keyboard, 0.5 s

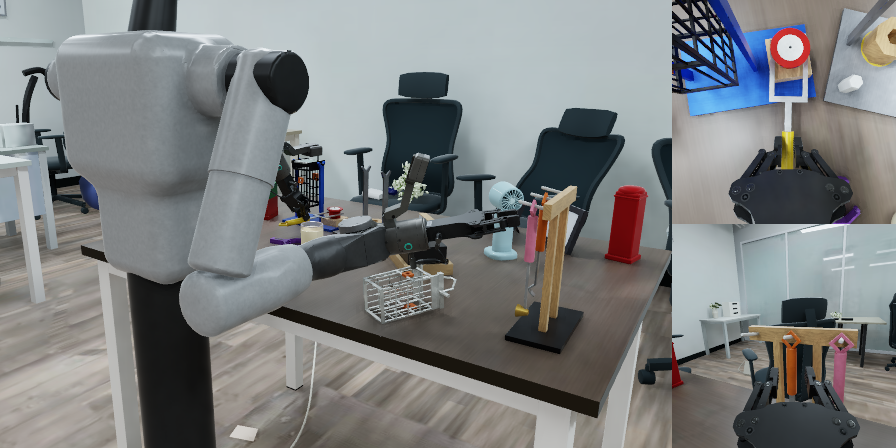R 288 232 915, 96 -22 -20, -20 2 -98, 32. L -84 369 1468, 37 86 34, 67 0 -74, 14. Camera 417, 0 26 97, 100 0 0

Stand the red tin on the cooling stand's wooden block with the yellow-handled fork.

R> x1 L> a55 f1 s24 i1 q4 j1 x14
